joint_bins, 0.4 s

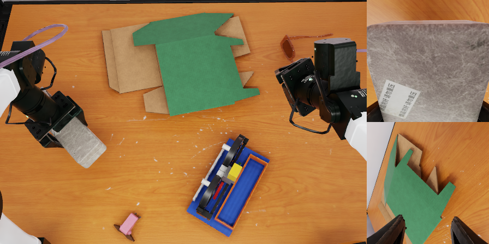R joints 9 83 61 -27 -8 67, 387 -214 164, 63 25 -74, -58 -49 -65, 46. L joints 2 101 77 -73 18 -42, 292 263 95, -11 -30 -95, 72 -68 13, 65. Camera -7 -6 850, 40 2 -92, 0 -100 -2

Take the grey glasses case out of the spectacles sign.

97 154 153 103 106 106 123 105 116 109 144 115 129 67
